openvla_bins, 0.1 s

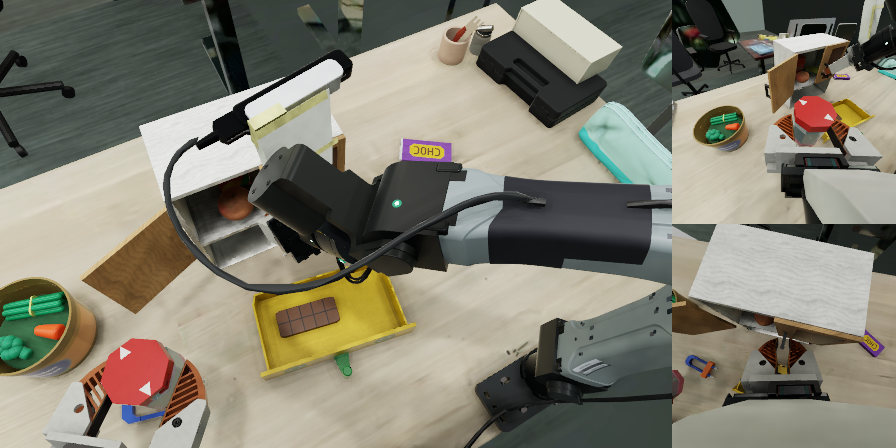R -63 -19 566, -43 -13 89, 78 -56 29, 23. L -204 168 468, 12 -69 72, 99 11 -6, 63. Camera 659, 0 -46 -89

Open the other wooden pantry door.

128 128 128 128 128 128 53 128 128 128 128 128 128 112
